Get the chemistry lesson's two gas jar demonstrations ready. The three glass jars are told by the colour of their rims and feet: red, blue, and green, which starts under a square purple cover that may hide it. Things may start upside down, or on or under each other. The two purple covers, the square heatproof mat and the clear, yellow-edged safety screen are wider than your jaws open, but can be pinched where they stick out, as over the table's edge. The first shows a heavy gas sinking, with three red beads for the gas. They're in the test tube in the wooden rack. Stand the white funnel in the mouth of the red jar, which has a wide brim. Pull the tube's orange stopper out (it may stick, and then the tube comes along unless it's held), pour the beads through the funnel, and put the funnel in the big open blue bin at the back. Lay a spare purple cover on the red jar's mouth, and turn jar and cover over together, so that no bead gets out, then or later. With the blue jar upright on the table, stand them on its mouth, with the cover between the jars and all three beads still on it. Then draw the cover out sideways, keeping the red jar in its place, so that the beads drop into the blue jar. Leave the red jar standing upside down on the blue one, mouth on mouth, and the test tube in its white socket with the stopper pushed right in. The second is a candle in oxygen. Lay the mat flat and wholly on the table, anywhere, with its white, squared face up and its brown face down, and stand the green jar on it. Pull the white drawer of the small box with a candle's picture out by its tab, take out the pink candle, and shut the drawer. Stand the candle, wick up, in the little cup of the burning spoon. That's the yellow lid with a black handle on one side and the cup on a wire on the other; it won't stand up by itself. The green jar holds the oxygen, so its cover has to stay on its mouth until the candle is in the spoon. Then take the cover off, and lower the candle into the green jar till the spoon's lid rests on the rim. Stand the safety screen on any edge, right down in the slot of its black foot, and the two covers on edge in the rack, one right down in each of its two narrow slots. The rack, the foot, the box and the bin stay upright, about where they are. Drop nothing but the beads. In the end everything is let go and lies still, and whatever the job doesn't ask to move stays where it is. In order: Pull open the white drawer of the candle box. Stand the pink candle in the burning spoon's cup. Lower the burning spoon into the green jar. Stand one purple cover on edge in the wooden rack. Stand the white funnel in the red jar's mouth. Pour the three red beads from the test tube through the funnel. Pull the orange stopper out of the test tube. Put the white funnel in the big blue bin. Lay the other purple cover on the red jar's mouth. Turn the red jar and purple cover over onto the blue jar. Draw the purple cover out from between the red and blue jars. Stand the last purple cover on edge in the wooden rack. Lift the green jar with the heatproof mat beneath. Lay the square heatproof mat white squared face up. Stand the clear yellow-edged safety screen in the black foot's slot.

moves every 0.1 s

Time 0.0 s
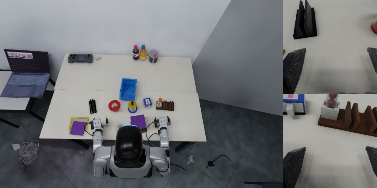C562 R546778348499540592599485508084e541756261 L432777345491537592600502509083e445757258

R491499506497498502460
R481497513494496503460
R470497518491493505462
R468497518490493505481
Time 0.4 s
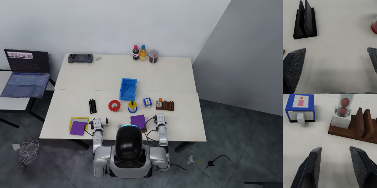C562 R539776354492545589598489514036e541757268 L432777345491537592600502509083e445757258

R474500514490494504493
R477501511491495504500
R480501509492495503500
R482501509493496503500
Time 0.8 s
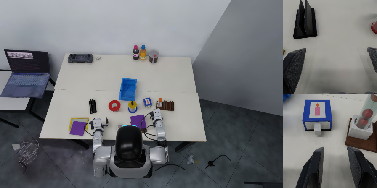C562 R532775359485552584598495520032e540758277 L432777345491537592600502509083e445757258

R485503507494496502500
R489502505496497502500
R490502504496498502500
R491500504497498502500
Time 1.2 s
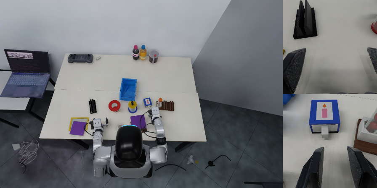C562 R529775361482555581597498523032e539757281 L432777345491537592600502509083e445757258

R490500505497498502500
R490499505497498501500
R490499505497498501500
R492500504498498501500
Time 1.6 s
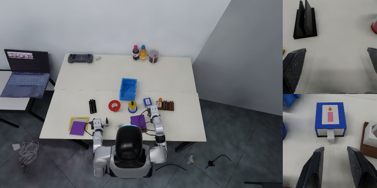C562 R526775362480557579597499525032e538757284 L432777345491537592600502509083e445757258

R495501502
R496500501
R496498501
R497498501
R497498501
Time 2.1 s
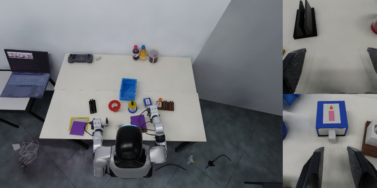C562 R526776362480558579597500525032e538757285 L432777345491537592600502509083e445757258

R497498501
R498499501
hold
hold
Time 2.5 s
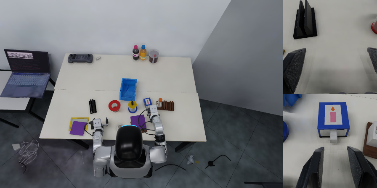C562 R525775362479558579597500526032e538757286 L432777345491537592600502509083e445757258

hold
R497507510
R494514520
R494517523
R497517520
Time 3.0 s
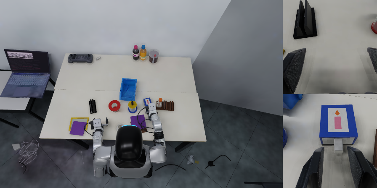C562 R522779368477558578596502526032e537756289 L432777345491537592600502509083e445757258

R500511512500501499467
R502505506500501499467
R502501502500501499482
R501501501500501499488
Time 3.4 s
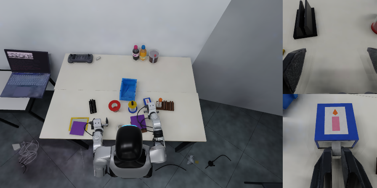C562 R522781370479558579597501525012e536755291 L432777345491537592600502509083e445757258

R502500501500501499488
R502500500500500499488
R504500492
R506500484
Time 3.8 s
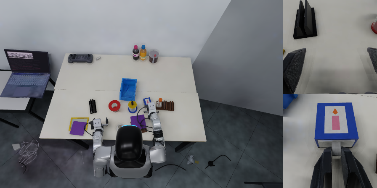C562 R523781369479558579597501525012e536756290 L432777345491537592600502509083e445757258

R505500486
R504499486
R505500486
R505500485
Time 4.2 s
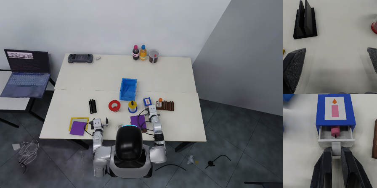C562 R524781364479558579597501525012e537757285 L432777345491537592600502509083e445757258

R504499490
R503500492
R503500491
R503500490
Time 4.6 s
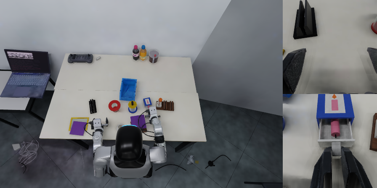C562 R525781361479558579597501526012e537758282 L432777345491537592600502509083e445757258

R503500490
R503499491
R502499493
R502499495
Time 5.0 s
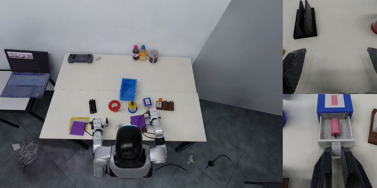C562 R525781359479558579597500525012e538758280 L432777345491537592600502509083e445757258

R501500498
hold
hold
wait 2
R501500499500500501514 L495489496499505500460
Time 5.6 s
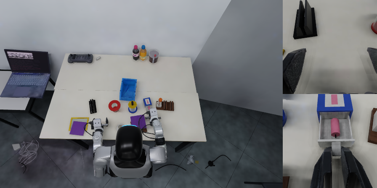C562 R525781359479558579597501526013e538758280 L432777345491538592600502508077e443756258

R501500499500500500511 L491478492498509500460
R501500499500501500508 L487466489497513500465
R501499500 L486462488497514500484
L487466489497512500495
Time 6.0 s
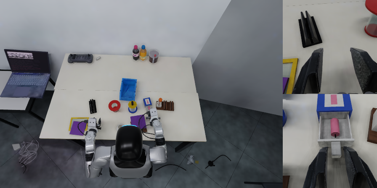C562 R525781358479558579597501525022e539758280 L428767341505541591600504493036e434752257

R500497500500496500500 L500466492497511499500
R500494499500493500500 L511465496497511499500
R499493499500491500500 L516467498497510500500
R500486500499490501500 L523475502497507500500
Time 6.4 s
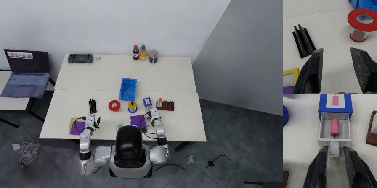C562 R526779358474558577595500532022e542757280 L433755340518543588598502479036e427749261

R503482501498489500500 L529483505498505500500
R505479502497488500500 L533487507497504500500
R509483501492494499500 L534494508496505501500e499502535
R515486500488500498500 L538500508495506500500e503502537
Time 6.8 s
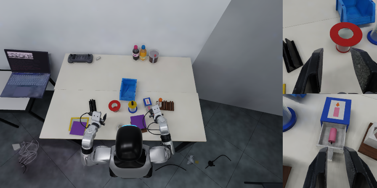C562 R528772359467562571590500543022e548752286 L445749344523544587596503473036e428751274

R518488498485504497500 L539503508495507500500
R520489497485506496500 L539503511495507500500
R521490497485506495500 L539506511495507501500
R521491497484507495500 L538508511494508501500
